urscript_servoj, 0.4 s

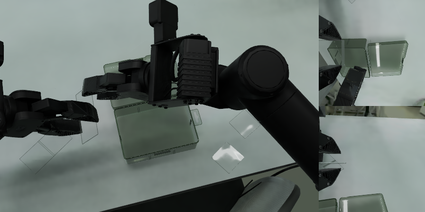R joints -26 -16 28 -93 -113 44 -52, 486 57 148, 34 65 -68, -6 -71 -70, 29. L joints -65 46 -78 -74 136 60 15, 441 91 125, 0 -70 -71, 0 -71 70, 49. Camera 149 19 845, 37 -9 -93, -24 -97 0
servoj([-0.4611, -0.2861, 0.4872, -1.6272, -1.9701, 0.7731, -0.9105]) # right
rq_move(186) # right
servoj([-1.1352, 0.7980, -1.3674, -1.2838, 2.3765, 1.0506, 0.2664]) # left
rq_move(138) # left

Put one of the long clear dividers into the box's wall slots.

servoj([-0.4998, -0.2935, 0.5677, -1.5768, -1.9626, 0.7103, -0.8541]) # right
rq_move(255) # right
rq_move(170) # left
